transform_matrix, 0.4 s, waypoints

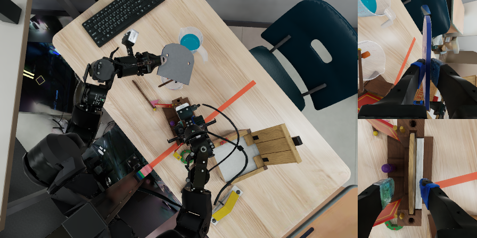R 303 48 145, 11 46 -88, 97 -25 -1, 30. L 361 235 256, 83 -30 -47, 31 -45 84, 5. Camera 251 21 1074, 4 5 -100, 78 -62 0
right matrix: 0.219 0.969 0.112 0.303 0.852 -0.246 0.462 0.048 0.476 -0.005 -0.880 0.145; gripper: 0.030
left matrix: 0.462 0.307 0.832 0.361 0.842 -0.447 -0.302 0.235 0.279 0.840 -0.465 0.256; gripper: 0.005

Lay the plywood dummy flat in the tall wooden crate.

right matrix: 0.229 0.967 0.114 0.307 0.854 -0.256 0.454 0.047 0.468 -0.006 -0.884 0.134; gripper: 0.000
left gripper: 0.000
